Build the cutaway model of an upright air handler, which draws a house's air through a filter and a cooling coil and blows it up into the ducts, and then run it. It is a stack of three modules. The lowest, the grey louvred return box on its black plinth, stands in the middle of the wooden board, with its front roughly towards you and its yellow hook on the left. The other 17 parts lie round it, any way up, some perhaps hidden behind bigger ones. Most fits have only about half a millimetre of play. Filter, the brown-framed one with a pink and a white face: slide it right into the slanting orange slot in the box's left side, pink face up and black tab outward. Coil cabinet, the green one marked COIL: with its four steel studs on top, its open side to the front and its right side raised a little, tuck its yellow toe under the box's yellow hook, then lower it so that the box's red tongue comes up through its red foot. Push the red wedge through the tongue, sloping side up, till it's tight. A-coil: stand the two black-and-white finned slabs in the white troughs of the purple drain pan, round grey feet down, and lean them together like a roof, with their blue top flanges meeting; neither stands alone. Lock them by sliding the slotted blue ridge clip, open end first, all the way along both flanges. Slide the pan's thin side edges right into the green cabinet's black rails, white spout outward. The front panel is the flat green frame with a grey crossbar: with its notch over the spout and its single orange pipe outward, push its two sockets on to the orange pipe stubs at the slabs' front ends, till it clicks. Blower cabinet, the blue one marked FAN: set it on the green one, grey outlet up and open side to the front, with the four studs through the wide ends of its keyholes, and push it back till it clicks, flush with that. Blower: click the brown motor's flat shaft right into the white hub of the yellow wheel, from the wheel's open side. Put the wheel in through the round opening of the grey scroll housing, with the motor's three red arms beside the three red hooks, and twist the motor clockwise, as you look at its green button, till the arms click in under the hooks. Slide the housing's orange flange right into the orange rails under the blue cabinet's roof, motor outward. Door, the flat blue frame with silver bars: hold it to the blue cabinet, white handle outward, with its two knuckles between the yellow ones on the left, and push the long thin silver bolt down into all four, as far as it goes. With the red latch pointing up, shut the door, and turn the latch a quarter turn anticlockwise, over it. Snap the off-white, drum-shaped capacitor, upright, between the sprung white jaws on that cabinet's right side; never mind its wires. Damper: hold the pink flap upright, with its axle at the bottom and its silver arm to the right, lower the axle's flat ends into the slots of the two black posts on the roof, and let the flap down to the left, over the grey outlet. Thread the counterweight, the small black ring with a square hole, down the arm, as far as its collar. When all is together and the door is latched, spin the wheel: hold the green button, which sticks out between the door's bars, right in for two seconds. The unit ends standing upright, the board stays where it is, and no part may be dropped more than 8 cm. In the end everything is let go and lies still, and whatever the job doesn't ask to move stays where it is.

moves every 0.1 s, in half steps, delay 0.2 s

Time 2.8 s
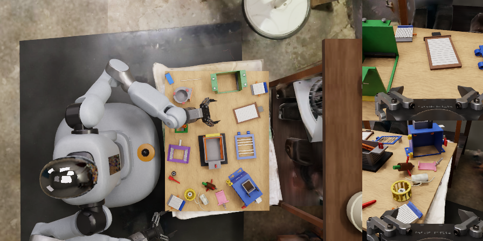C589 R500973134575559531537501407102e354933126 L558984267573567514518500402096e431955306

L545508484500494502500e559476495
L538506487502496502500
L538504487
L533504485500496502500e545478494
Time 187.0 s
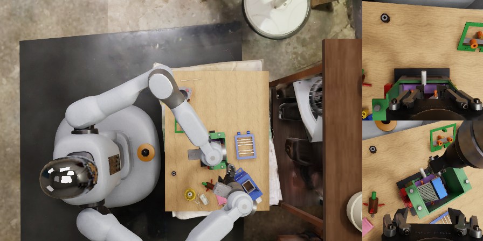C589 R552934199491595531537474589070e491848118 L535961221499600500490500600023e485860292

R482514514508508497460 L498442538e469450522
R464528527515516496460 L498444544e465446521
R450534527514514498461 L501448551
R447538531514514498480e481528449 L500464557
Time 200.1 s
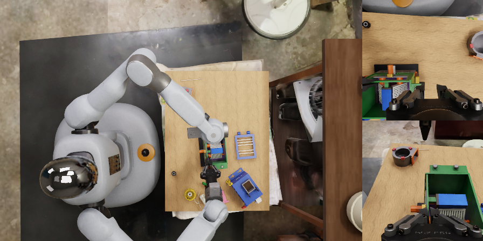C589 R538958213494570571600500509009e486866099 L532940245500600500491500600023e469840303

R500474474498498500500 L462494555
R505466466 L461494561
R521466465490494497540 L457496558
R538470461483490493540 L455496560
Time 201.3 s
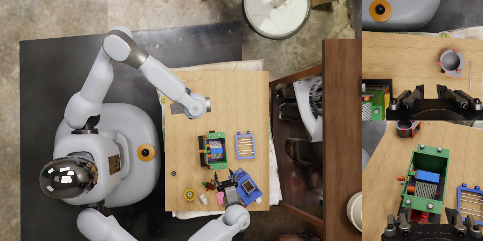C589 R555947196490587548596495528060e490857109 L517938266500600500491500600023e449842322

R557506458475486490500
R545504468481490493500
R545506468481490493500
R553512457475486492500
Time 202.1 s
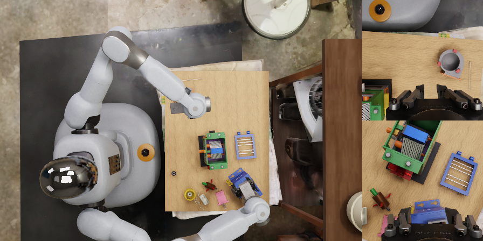C589 R575948184494598520588495547060e499856129 L517938267500600500491500600023e449840321

R532522472484492496500 Le497490493
R526522477486494496500
R519520481488496498500
R516516484492496499500
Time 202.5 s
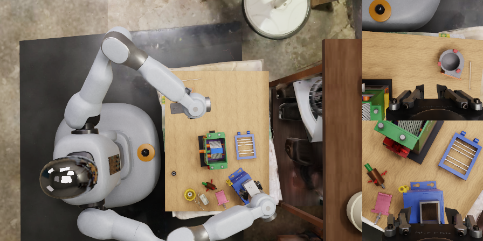C589 R583952178498600508584497554060e503859137 L517938267500600500491500600023e448839320

R512514486494496499500
R508512485494498499500
R508510489494498499500
R507508491494498499500
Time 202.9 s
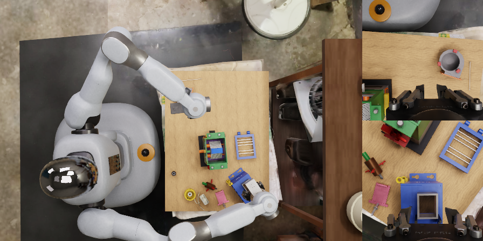C589 R587954176499600504582498557060e504861141 L517938267500600500491500600023e448839320

R505508491
R505510491496498499500
R503508490e502498514
R501506494e500494512
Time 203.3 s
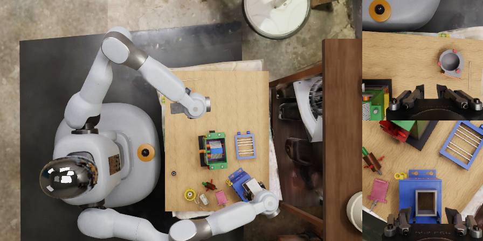C589 R588955175500600501581499558060e505862143 L517938267500600500491500600023e448839320

R501500490
R503496494
hold
hold
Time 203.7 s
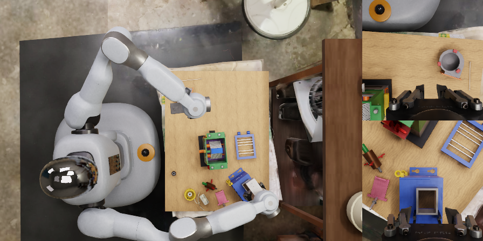C589 R589957174500600500581500558060e505862144 L517938267500600500491500600023e448839320

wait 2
R498518498
R498532498
R496540497
R494536497
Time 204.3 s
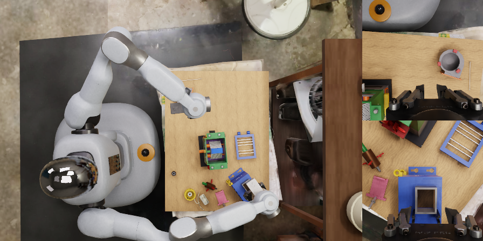C589 R589958174501600500581499558060e505862145 L517938267500600500491500600023e448839320

R496524497
R496518497
R498518498
R498520498
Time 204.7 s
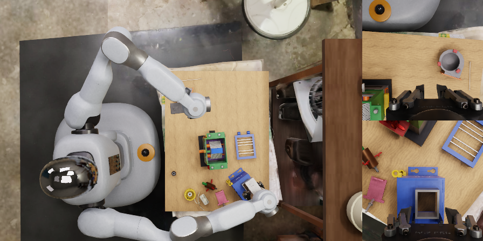C589 R589963174501600500581499558060e505865145 L517938267500600500491500600023e448839320

R498520498
R498516498
R500516498
R498514498
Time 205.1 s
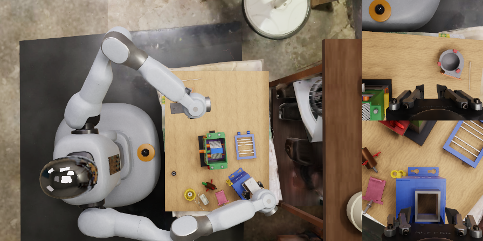C589 R589966174501600500581499558060e506866145 L517938267500600500491500600023e448839320

R498510498498500500460
R498504498498500500460
R498504498498500500460
R500502498500500500460
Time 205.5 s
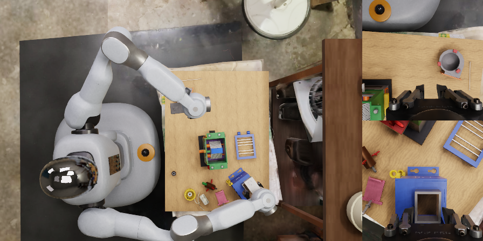C589 R589967174501600500581499558047e506867145 L517938267500600500491500600023e448839320

R500502498500498500460
R500502500500500500460
R500502498
hold
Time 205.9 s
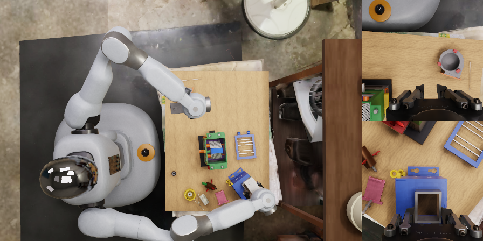C589 R589967174501600500581499559044e506867145 L517938267500600500491500600023e448839320

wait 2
R499468494
R500434488
R494398471500504498490
R485386461500508498490
R467384475500514498490
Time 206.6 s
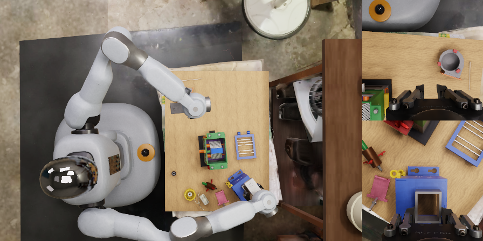C589 R587960172500600499581501558044e504862143 L517938267500600500491500600023e448839320

R456384498502516498490
R444392526502518498490
R439400544500520498490
R434412565500520500490
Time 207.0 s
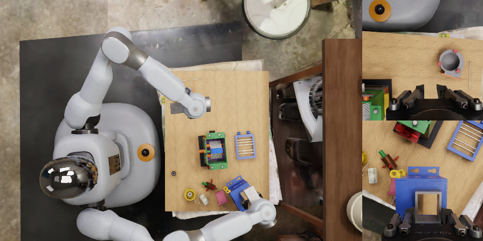C589 R580939168500600499588500548044e498848135 L517938267500600500491500600023e448839320

R435420573500520498490
R434424579500520498490
R434424581500520498490
R447442573500516498490
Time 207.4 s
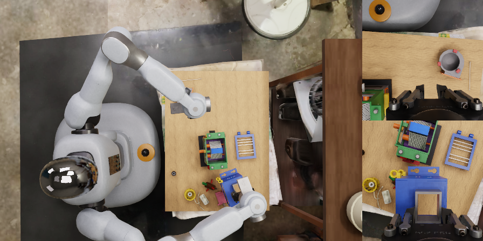C589 R568923180500600499595500532044e490835135 L517938267500600500491500600023e448839320

R456460566500510498490
R461472561500510500490
R473480545500506500490e481470534
R477488549500506498490e482472540
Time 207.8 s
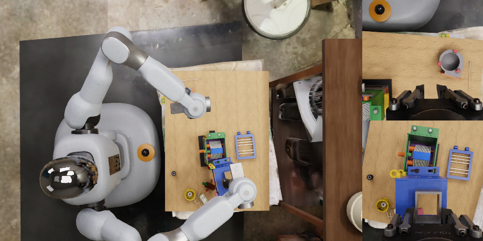C589 R557913193500600499598500520044e485827139 L517938267500600500491500600023e448839320

R478494551498510498490
R470496564498508500490
R479496549500504498490
R485508550500504498490
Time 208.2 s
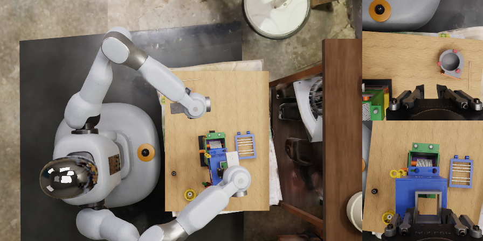C589 R552912204500600499599500513044e483823146 L517938267500600500491500600023e448839320

R486518553e495494546
R484524556500502500490e496494552
R493518537
R497508518
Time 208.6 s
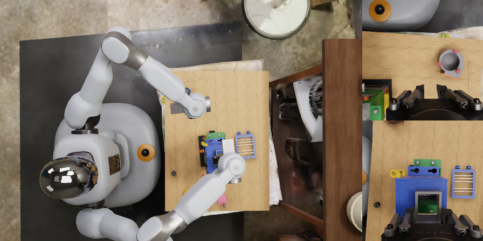C589 R548915215500600500600500510044e483822153 L517938267500600500491500600023e448839320

R498516512
R501520508
R497524508e500500514
R495520507e495496518
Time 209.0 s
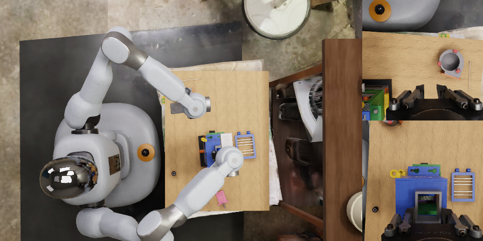C589 R548918219501600499600499509044e483822157 L517938267500600500491500600023e448839320

R500514500
R502508500
R500510502
R497514504
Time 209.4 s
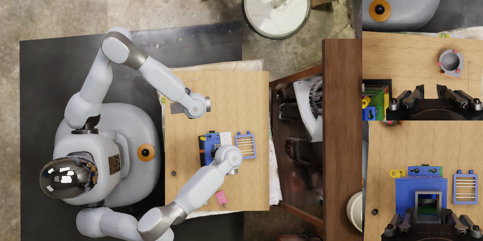C589 R548921220501600499600499509044e483823159 L517938267500600500491500600023e448839320

R497514504
R498508502
R498502502
Re495496509
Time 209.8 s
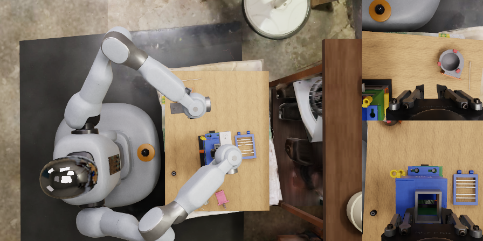C589 R548924220501600499600499509044e484823160 L517938267500600500491500600023e448839320

Re495496509
hold
hold
hold
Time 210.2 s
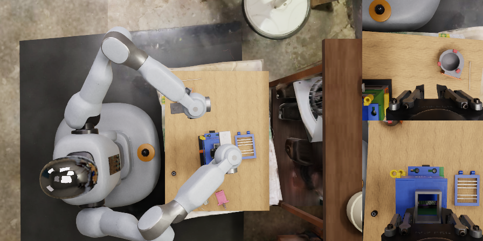C589 R547924220501600499600500509044e484823160 L517938267500600500491500600023e448839320

hold
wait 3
R500508500
R500514500
R498516500
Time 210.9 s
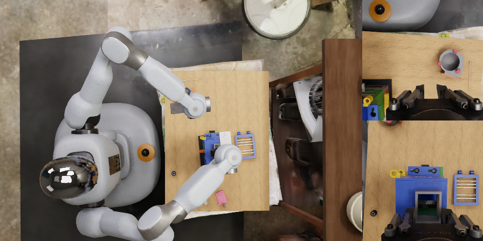C589 R548924220501600499600499509044e484823160 L517938267500600500491500600023e448839320

R498514500
R498510498
R496508497
R498508498
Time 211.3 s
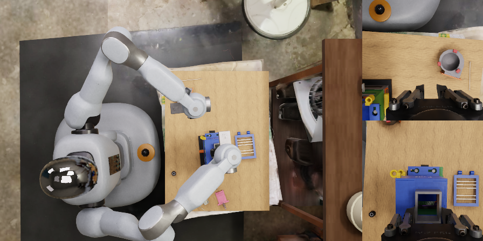C589 R548926220502600499600499509044e484824161 L517938267500600500491500600023e448839320

R502506498
R502506500
R502506502
R500506500
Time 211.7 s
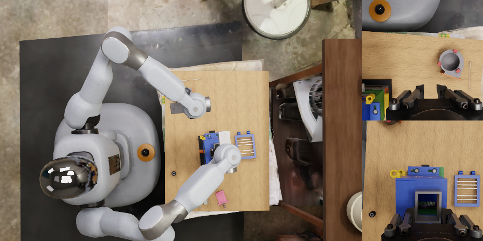C589 R548927220501600499600499509044e484824161 L517938267500600500491500600023e448839320

R498506498
R500506498
R500504498
hold
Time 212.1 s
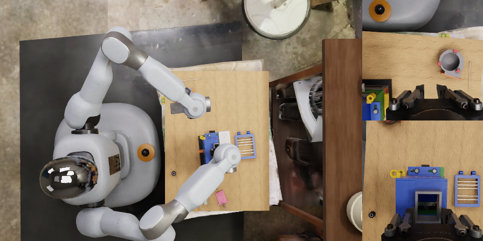C589 R548928220501600499600499509044e485824161 L517938267500600500491500600023e448839320

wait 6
R502502500
R504502501
R508502501
R512500502
R510500501
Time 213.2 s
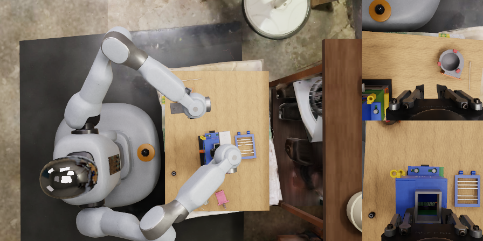C589 R548928220501600499600499509044e485825160 L517938267500600500491500600023e448839320

R512500500
R516500500
R516500500
R514502500
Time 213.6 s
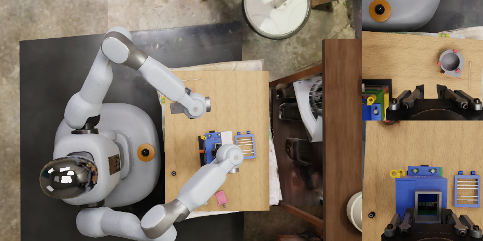C589 R549928220500600499600500509044e486826161 L517938267500600500491500600023e448839320

R512502500
R512502500
R512502500
R512502500
R512502500
R512502500
R512502500
R510502499
R510502499
R512502500
R512502500
R510502499
R508502499
R506502499
R504502499
R502500498500502498490
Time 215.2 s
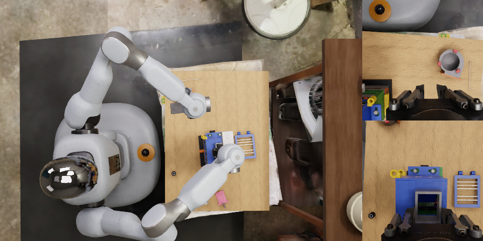C589 R550928221499600499600501508044e486826161 L517938267500600500491500600023e448839320

R508500499
R514500500
R518500501
R516500500
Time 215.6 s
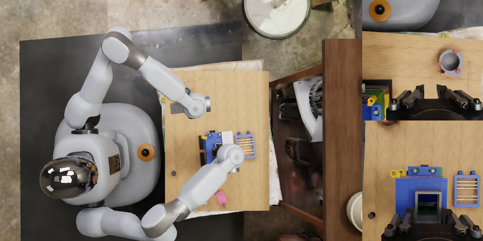C589 R550928221500600500600500508044e486826161 L517938267500600500491500600023e448839320

R512502498
R510502497
R510502499
R510502499
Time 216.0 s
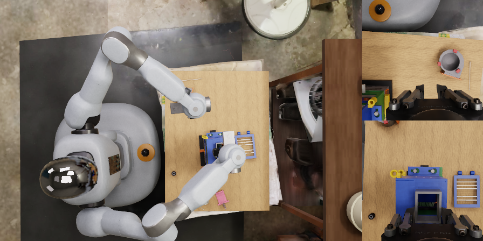C589 R550928221499600500600501507044e487826162 L517938267500600500491500600023e448839320

R510502497
R510502497
R510502499
R510502497
R510502497
R510502499
R510502497
R510502497
R508502499
R506502499
R504502499
R502502500
R508502499
R514502500
R518502501
R516502500
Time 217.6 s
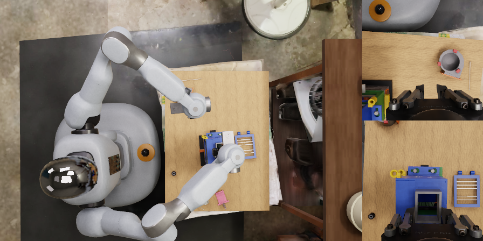C589 R550928221499600500600501507044e486826162 L517938267500600500491500600023e448839320

R512502500
R510502499
R508502499
R508502499
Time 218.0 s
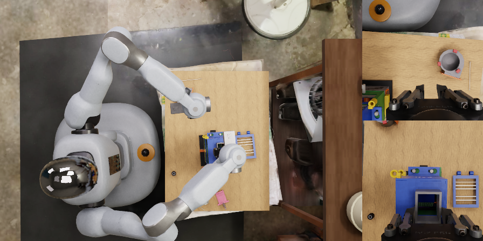C589 R551928221499600500600501507044e487827162 L517938267500600500491500600023e448839320

R508502499
R508502499
R508502499
R508502499
R508502499
R508502499
R508502499
R508502499
R506502499499500496490
R504502501499500494490
R506502501499500494490
R506500501
R504500499
R506500499
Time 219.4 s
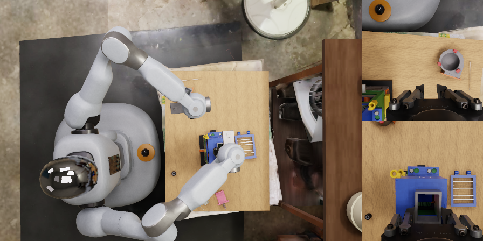C589 R552928221502600499600498507044e486826162 L517938267500600500491500600023e448839320

R506500501
R504500501
R504500499
R504500499
R504500501
R504500501
R504500499
R504500499
R504500501
R504500501
R504500499
R504500499
R504500501
R504500501500500498514 L479510481498494500500
R504500499500500498513 L459520462496488499500
R504500499500500500511 L453520459496490501500
R498482500 L462524454495486503500
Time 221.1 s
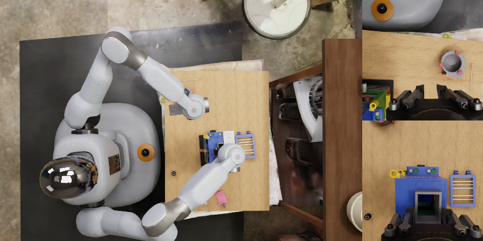C589 R552928221502600500600498507049e486826162 L515939264500600500487500599023e448838320

R498466500 L470528445494482501500
R502456500 L468532441494482501500e521508493
R502468500 L478522460496490501500e517510496
R499460490500494498488 L484522455495490503500
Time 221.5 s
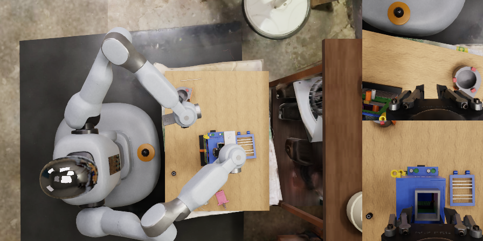C589 R552924221501600500600499507056e486825162 L508944254500600496475504597023e449838319

R495446479502488498488 L488528442494482501500
R496432473505488497491 L486534433494482501500
R497454481502492498500 L488522458495490503500
R492482475502486498500 L494522457495488503500e532520489
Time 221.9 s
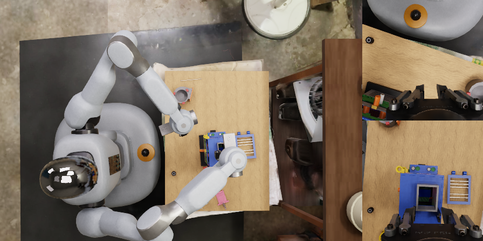C589 R552915219502600501599497512045e482822160 L505949244500600491464508593023e454839317

R489498462505478497500 L502528442494480501500e541526484
R487498452507476497500 L500534431494482501500
R486498470504484499500e496500447 L500522456496488501500
R486514472504484499500e502510446 L500520456496488501500
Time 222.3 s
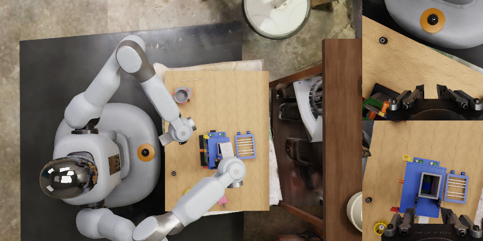C589 R551912212504600504597495524044e479819152 L504954233500599488453511587023e461842313

R484530469506478499500 L506526442494482501500
R482542455506476501500 L502534434494480501500e546536474
R484528469502484500500 L502522458496486501500e530532488
R485534465502484500500 L501522452493488503500
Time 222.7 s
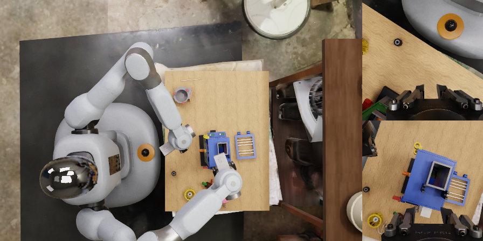C589 R550915205506599509592491537044e479820140 L505960223501599485443513581023e468845307

R485544461504478499500e503526440 L509526441492482501500
R485554449506478499500e503532428 L504532434494480501500
R484538473506484503500 L502522456496488501500
R482538471504484503500 L509522455496488501500e529536482
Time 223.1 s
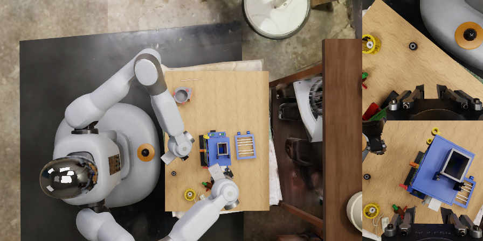C589 R548922197507599512586488549044e478823130 L506965212502598480433516572023e475851303

R486546460504478499500 L518526444494482501500e534546475
R483556449504478499500 L516532432492480503500
R485538467504486501500 L512520457496486501500
R484542471504486501500e502532460 L518520460496488501500
